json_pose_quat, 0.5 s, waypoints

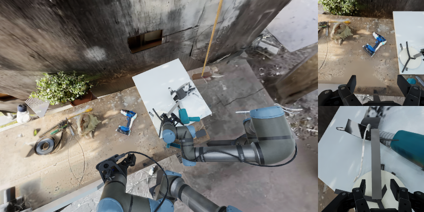R 500 84 122, 46 -32 -82, -86 -38 -34, 56. L 374 445 424, 45 -1 -89, -1 -100 1, 88. Camera 349 237 1093, 26 -13 -96, -45 -89 -1
{"right": {"position": [0.500, 0.084, 0.122], "rotation": [0.005, -0.776, 0.557, -0.296], "gripper": 0.056}, "left": {"position": [0.374, 0.445, 0.424], "rotation": [0.006, 0.972, -0.005, 0.234], "gripper": 0.088}}

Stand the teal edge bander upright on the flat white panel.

{"right": {"position": [0.521, 0.069, 0.083], "rotation": [0.004, -0.776, 0.556, -0.296], "gripper": 0.057}}
